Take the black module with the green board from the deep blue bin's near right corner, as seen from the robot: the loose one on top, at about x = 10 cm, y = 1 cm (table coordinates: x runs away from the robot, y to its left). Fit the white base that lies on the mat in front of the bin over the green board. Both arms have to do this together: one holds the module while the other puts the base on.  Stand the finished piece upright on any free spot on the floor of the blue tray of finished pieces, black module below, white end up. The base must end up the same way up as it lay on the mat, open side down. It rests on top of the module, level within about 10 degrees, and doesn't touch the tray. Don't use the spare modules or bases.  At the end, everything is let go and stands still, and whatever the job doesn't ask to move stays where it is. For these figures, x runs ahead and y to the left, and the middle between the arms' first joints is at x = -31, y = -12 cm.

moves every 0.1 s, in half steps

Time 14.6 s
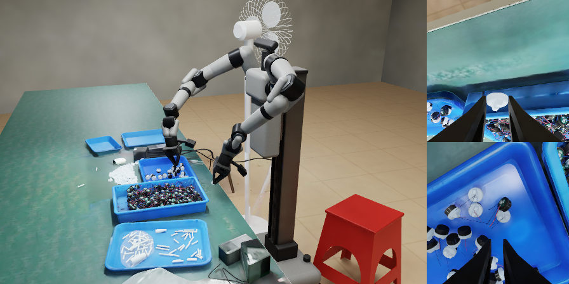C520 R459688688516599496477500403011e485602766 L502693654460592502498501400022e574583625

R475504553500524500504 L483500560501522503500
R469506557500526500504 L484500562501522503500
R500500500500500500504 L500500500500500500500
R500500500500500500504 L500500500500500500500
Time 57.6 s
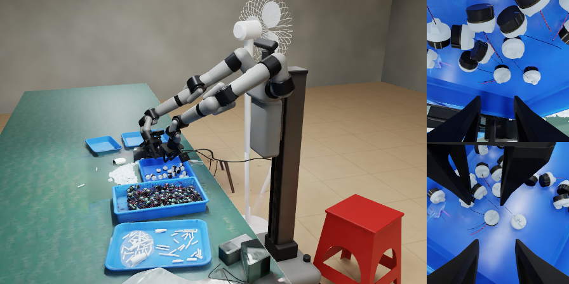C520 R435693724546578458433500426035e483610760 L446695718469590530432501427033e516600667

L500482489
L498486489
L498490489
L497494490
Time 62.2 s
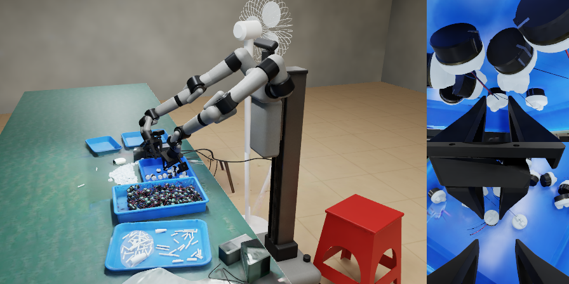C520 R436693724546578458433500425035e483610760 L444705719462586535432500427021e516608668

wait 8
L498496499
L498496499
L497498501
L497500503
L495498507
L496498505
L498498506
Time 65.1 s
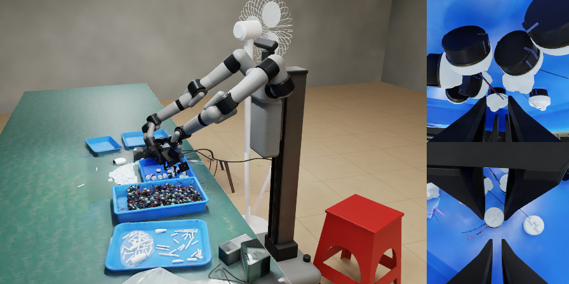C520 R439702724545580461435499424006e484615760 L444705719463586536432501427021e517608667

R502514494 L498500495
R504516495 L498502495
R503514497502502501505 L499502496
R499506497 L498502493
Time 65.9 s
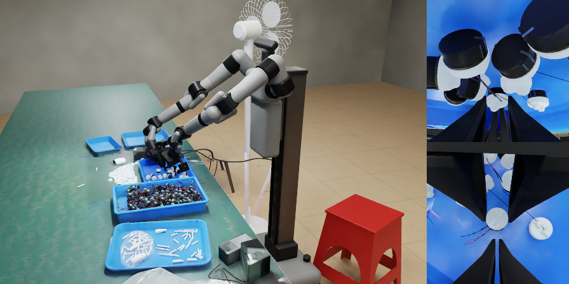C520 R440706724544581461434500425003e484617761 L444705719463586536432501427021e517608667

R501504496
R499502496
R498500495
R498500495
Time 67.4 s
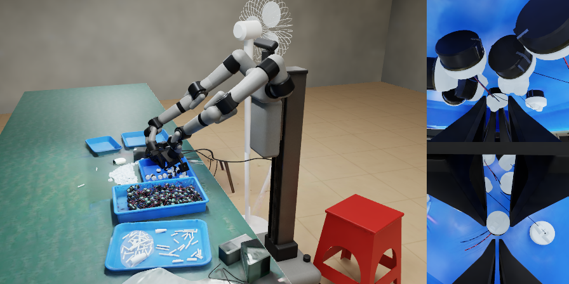C520 R440707723544581460433500426003e484617760 L444705719462586535432500427021e517608667

R506500496
R506500496
R508500496
R506500494
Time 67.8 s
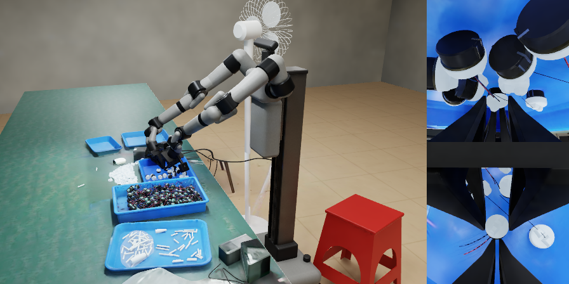C520 R441707722544581461432501426003e484615758 L444705719462586535432500427021e517608667

R506500496
R504500495
R504500495
R503498497
R503498497
R503498497
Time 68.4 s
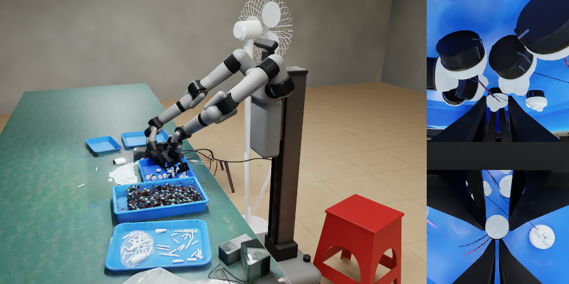C520 R441707722544581461433501426003e484615758 L444705719462586535432500427021e517608667

R503500497
R503500497
hold
hold
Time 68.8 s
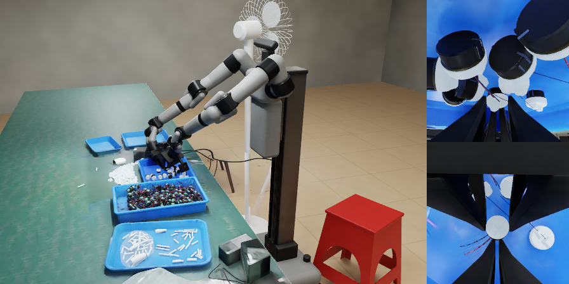C520 R441707722544581461433500426003e484615758 L444705719462586535432500427021e517608667

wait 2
R501500496 L497500501
R501500496 L497500503
R504500495 L495500502
R504500495 L495502502
R504500495 L497502503
R504500495 L497500503
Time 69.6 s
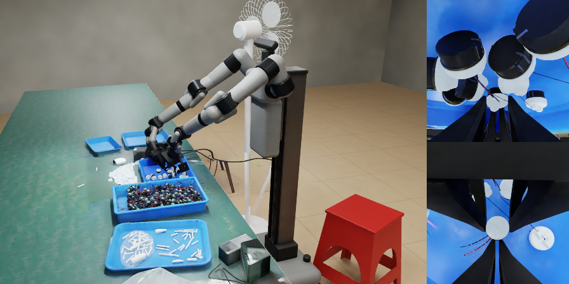C520 R441707722543581461433501426003e484614757 L444705719463586536432501427021e516608667

R504500495
R504500495
R502500494
R502500494
R503500497
R504500495
R504502495
R504500495
R503500497
R502500494
R504500495
R500502500 L498500499
R495500502 L501500498
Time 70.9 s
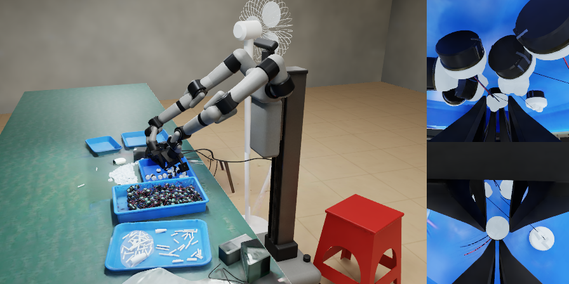C520 R441707722543581461433500426003e484614757 L444705719463586535432501427021e516608667

R492494506 L501500498498498499509
R490486511 L501500498500498500509
R481474519497506497500 L503494497500500500506
R473464529497510497500 L505484498
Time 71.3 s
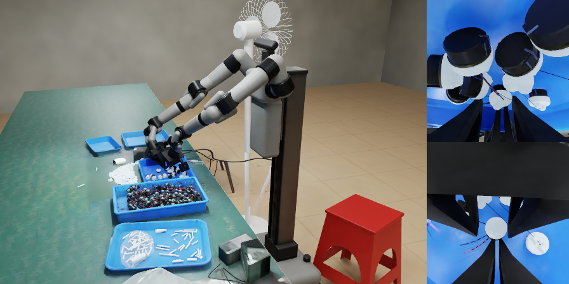C520 R441704721546579460434500425003e484615759 L445704720463586536432501427029e517608667

R461460544493516495500 L501476492
R459462556494518494500 L500476489
R462470554496516494500 L501482492
R476486549499514491500 L500492494494494494494
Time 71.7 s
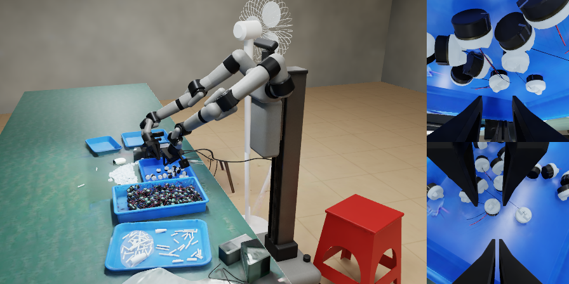C520 R435696727546575452429498429003e484616765 L445701718463586535432500426028e517605665

R479490541498514493500 L499498496491488488494
R480490538498512495500 L494496504493488489488
R481490536499510496500e512526538 L493494508494492492488
R484492533499510496500e512522538 L497498503494494494490
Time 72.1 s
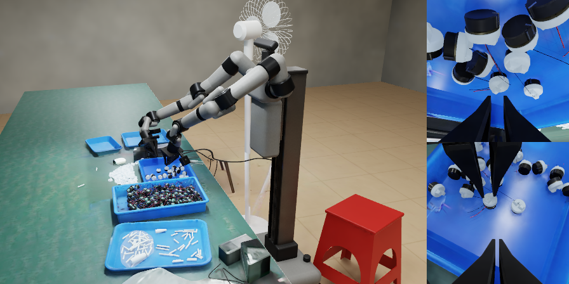C520 R432694729545572447426497433003e485621769 L445701719467590528437502422012e515604668

R492500529501506496500 L498498499497496497493
R495504526503504497500 L495498502493488489495
R495502520 L493500502486480478500
R494500517 L495498515485478476500
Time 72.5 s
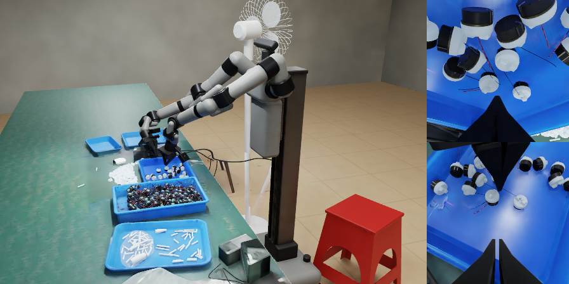C520 R432694732545571446424498435003e486622772 L443700717474595517447500415000e513604676

R495500513 L501500526486478474500
R495500507 L503504522487478472500
L501502522486478474500
L511504529495490483500e491514550
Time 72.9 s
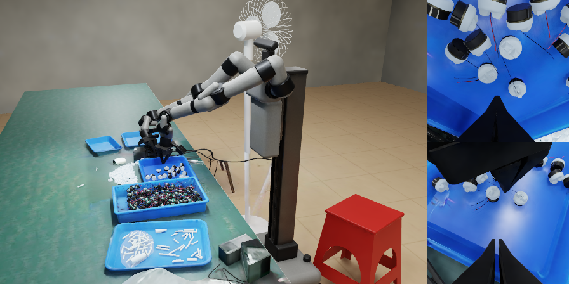C520 R431694733545572446424499435003e486622773 L441698719486599505460499408000e510604694

L518512521500496489500
L517518500498498493500
L509510493
L505504498
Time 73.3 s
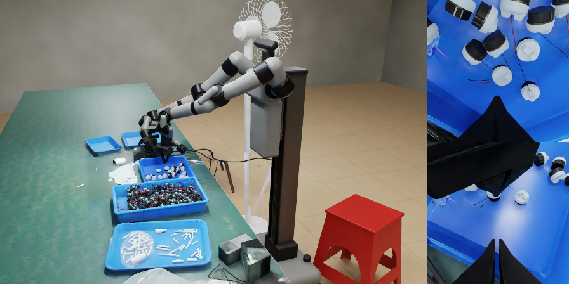C520 R431694733545572446424499435003e487622773 L442699721489599504461500408000e509606695

L504504499
L503504499
L504504499
hold
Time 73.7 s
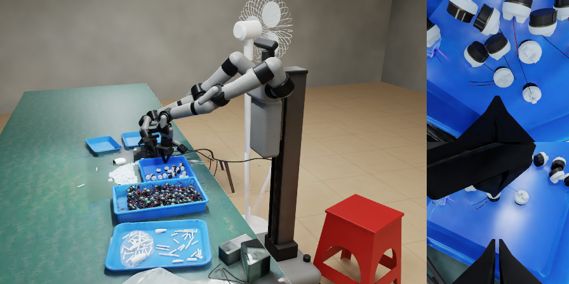C520 R431694733545572446424499435003e487622773 L443700721490599504461500408000e509606695

hold
hold
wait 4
L498502495499498502500
L497504490501496503500
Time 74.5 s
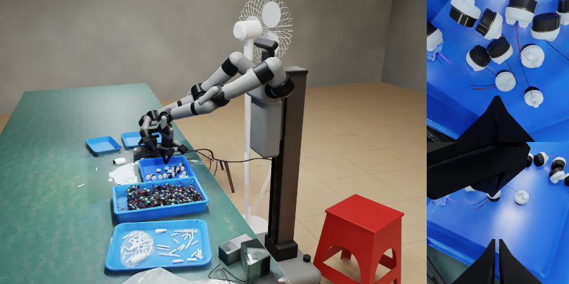C520 R431694733545572446424499435003e487622773 L444700721491599504461500408000e509607695

L494504487e502508475
L493500491e501512473
L497504497503496503500
L504512499503496503500
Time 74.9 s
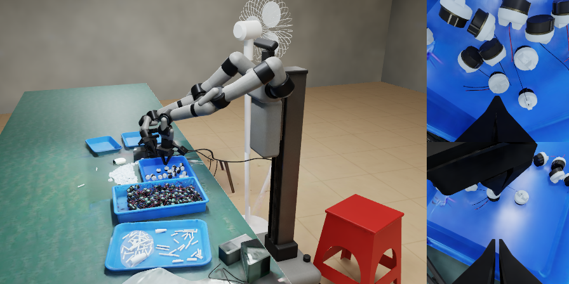C520 R431694733545572446424499435003e487622773 L443701719489599505463500407000e510608691

L497504497
L489496494
L491496501
L496496505
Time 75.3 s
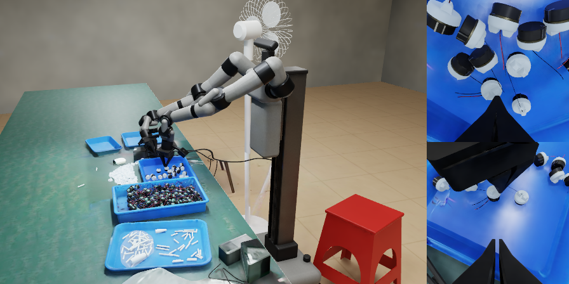C520 R431694733545572446424499435003e487622773 L443703718488599504464499407000e510609690

L497496509
L495494509
L497496503
L498496506
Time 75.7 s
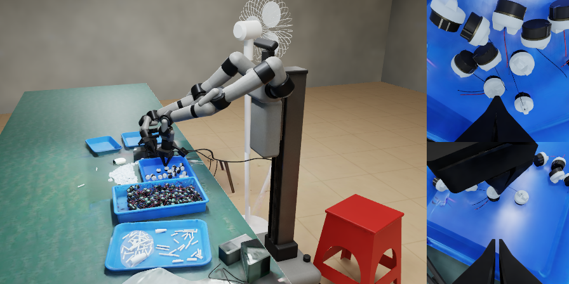C520 R431694733545572446424499435003e487622773 L443702718487599505464500407000e510608690

L497498503
hold
hold
hold
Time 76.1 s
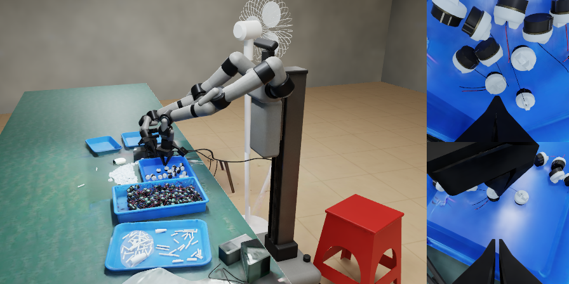C520 R431694733545572446424499435003e487622773 L442702719487599505464500407000e510608690

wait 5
L499502502
L501506504
L502508507
L502510505
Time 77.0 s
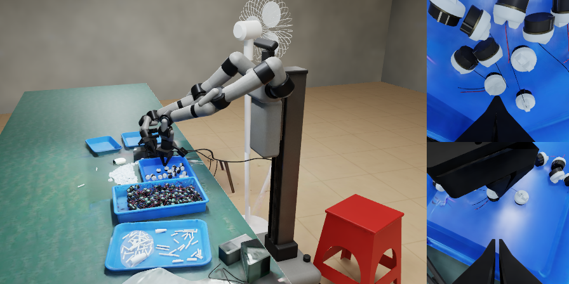C520 R431694733545572446424499435003e487622773 L442703719487599504464499407000e510609691

L501510503
L503510503
L505510504
L502508501
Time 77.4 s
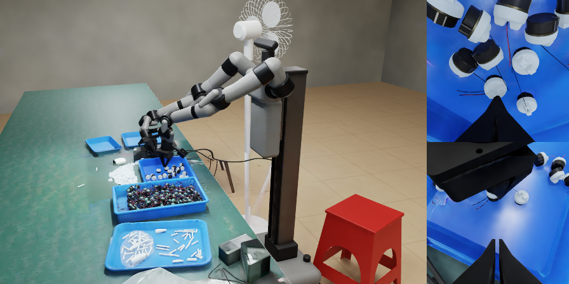C520 R431694733545572446424499435003e487622773 L442704719486599505464499407000e510609692

L502506501
L506506502
L506506500
L504504499
L504504499
L504504499
L504504499
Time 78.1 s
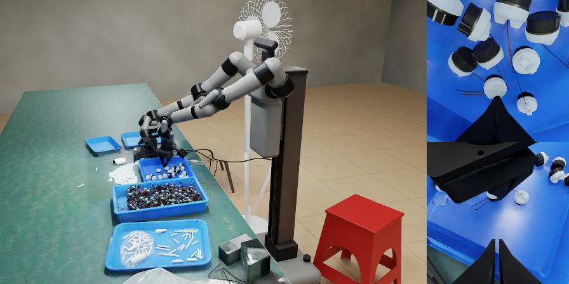C520 R431694733545572446424499435003e487622773 L442704719486599505464500407000e510610692

L504504501
L502504501
L503504499
L504504501
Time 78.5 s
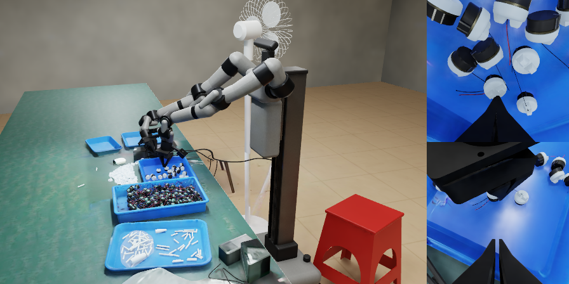C520 R431694733545572446424499435003e487622773 L442704719486599504464499407000e510610692

L504502501
hold
hold
hold
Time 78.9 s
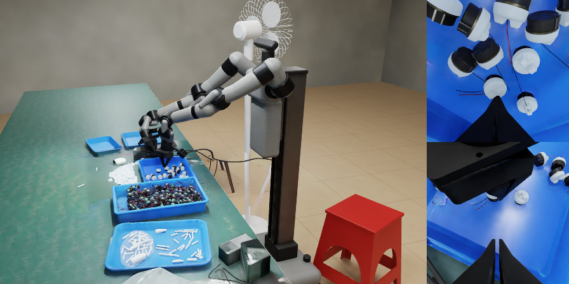C520 R431694733545572446424499435003e487622773 L442704719486599504464499407000e510610692

L504504501
L503504503
L503506503
L506508502
L506508502
L504508501e501510492
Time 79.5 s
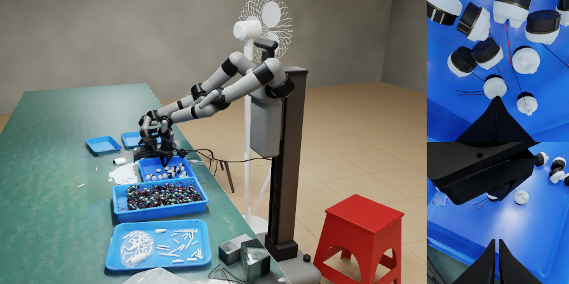C520 R431694733545572446424499435003e487622773 L442704719486599504464499407000e510610692

L506508502e501510492
L508508503
L506506502
L504506499
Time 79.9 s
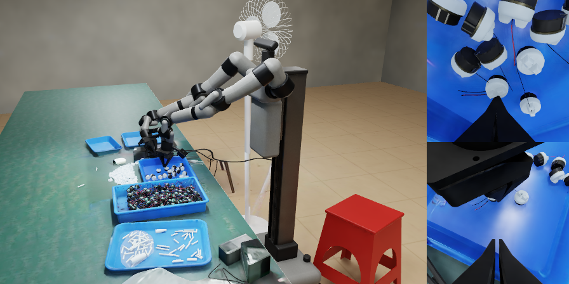C520 R431694733545572446424499435003e487622773 L442704720486599504464499407000e510611692

L503504499
L503504499
L504504499
L504504499
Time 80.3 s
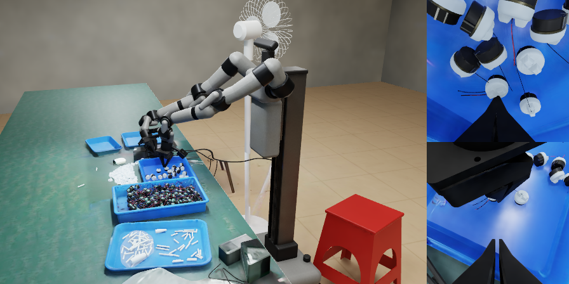C520 R431694733545572446424499435003e487622773 L442705720486599505464499407000e510611691

L503504499
L503502499
L504504499
L504502499
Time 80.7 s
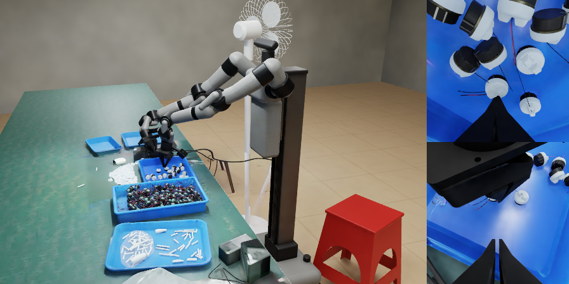C520 R431694733545572446424499435003e487622773 L442705720486599505464499407000e510611691

L503502499
L503502499
L505504498
L505504498
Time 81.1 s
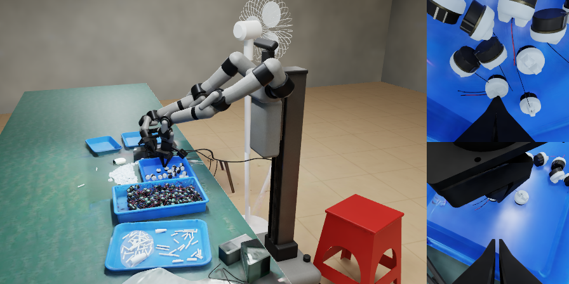C520 R431694733545572446424499435003e487622773 L442705720486599505464499407000e510611691

L504502499
L503500499
L503496497
L503492497
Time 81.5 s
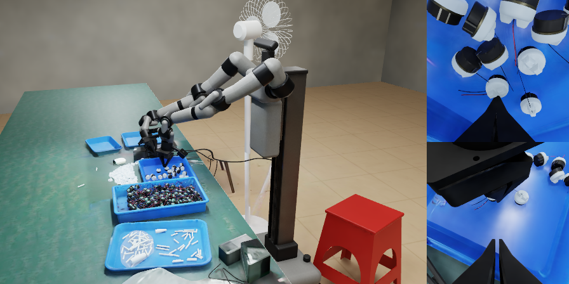C520 R431694733545572446424499435003e487622773 L442704720486599505464500407000e510611691

L503490497
R500500500500500500533 L500480494498500499537
R500500500500500500533 L500472489497500501537
R500500500500500500520 L504468478499504510526
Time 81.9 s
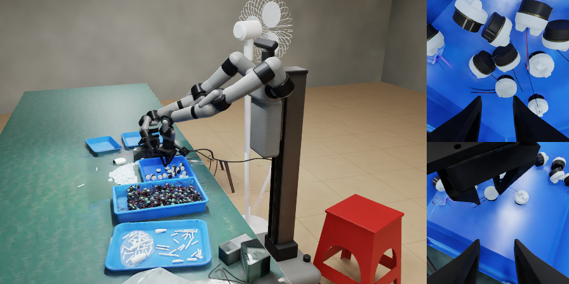C520 R431694733545572446424499435034e487622773 L445702722487599508463503407034e511610686

L502468469502506518506
L501474460502504518500
L494484462498500512500
L498486476499502510500
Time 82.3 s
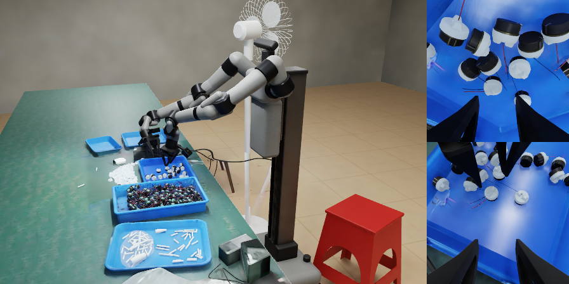C520 R431694733545572446424499435036e487622773 L446700717480598510461502408036e514609672

L499482491502506511500
L500482489502506511500
L499486478500502511500
L500484483500502511500
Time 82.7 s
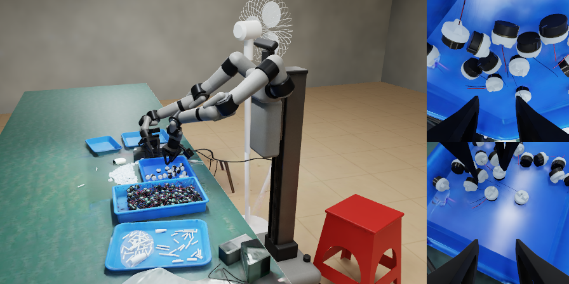C520 R431694733545572446424499435036e487622773 L448698717474595514458502409036e516609665

L500484487500504511500
L498484487499504510500
L496488488498502506500
L493490491
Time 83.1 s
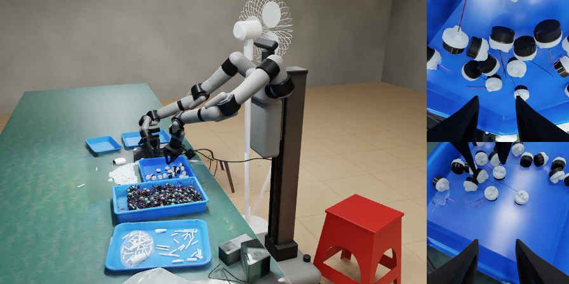C520 R431694733545572446424499435036e487622773 L449697716471594516457502410036e518608661

L491490495
L491490495
L491490495
L491490495
L493492495
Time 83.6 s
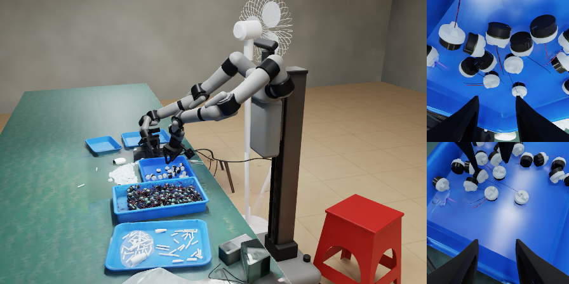C520 R431694733545572446424499435036e487622773 L448696715470594515456501410036e518607661

L498496499
hold
hold
hold
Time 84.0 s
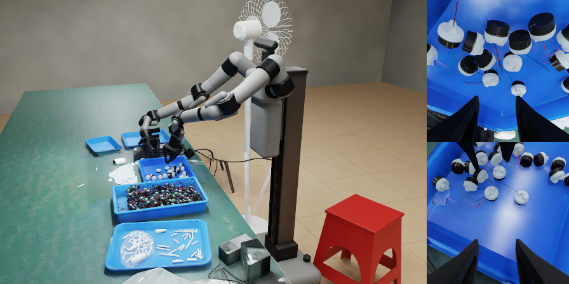C520 R431694733545572446424499435036e487622773 L448696715470594515456500410036e518607661

hold
hold
hold
hold
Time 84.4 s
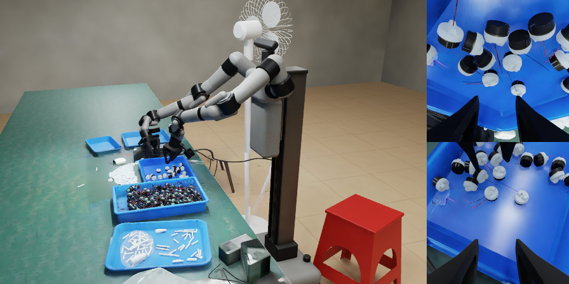C520 R431694733545572446424499435036e487622773 L448696715470594515456500410036e518607661

hold
hold
hold
hold
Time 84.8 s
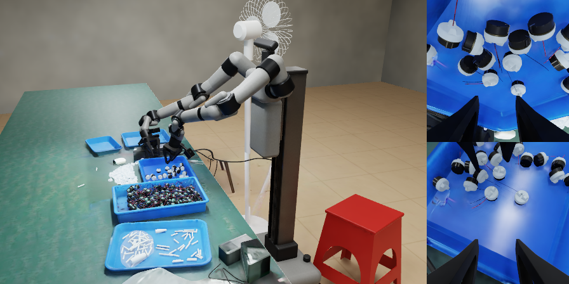C520 R431694733545572446424499435036e487622773 L448696715470594515456500410036e518607661

hold
hold
hold
hold
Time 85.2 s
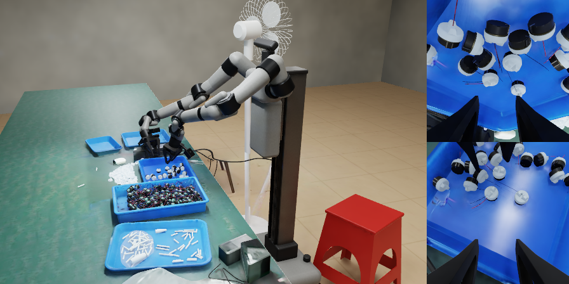C520 R431694733545572446424499435036e487622773 L448696715470594515456500410036e518607661

done
